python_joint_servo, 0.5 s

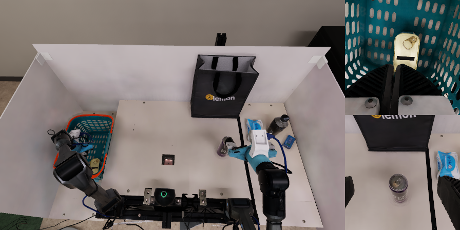R joints 0 42 -67 1 69 0, 210 -277 487, 77 4 -63, 4 -100 -1, 92. L joints 42 100 -64 -2 55 34, 239 501 186, 4 1 -100, 17 -99 -1, 0. Camera -114 -15 1198, 52 3 -85, 3 -100 -1
right.servo_j([0.000, 0.724, -1.175, 0.024, 1.213, 0.007])
right.gripper.move(0.092)
left.servo_j([0.731, 1.748, -1.110, -0.036, 0.966, 0.586])
left.gripper.move(0.000)

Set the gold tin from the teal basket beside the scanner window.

left.servo_j([0.724, 1.814, -1.006, -0.024, 0.832, 0.603])
left.gripper.move(0.082)
